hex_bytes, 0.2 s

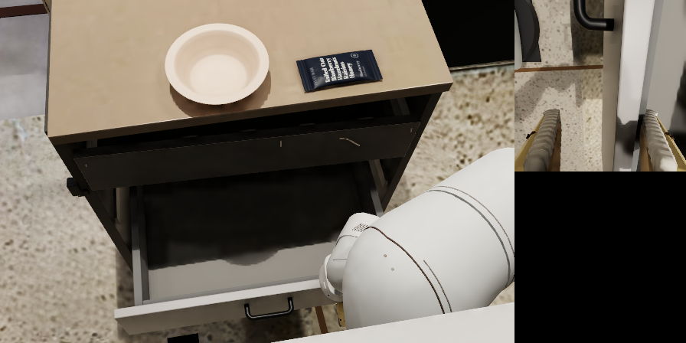R 156 1057 306, -1 100 6, -16 -6 99, 91. Camera 690, 0 88 48, 100 0 0

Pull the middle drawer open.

8078137F48008008006F9
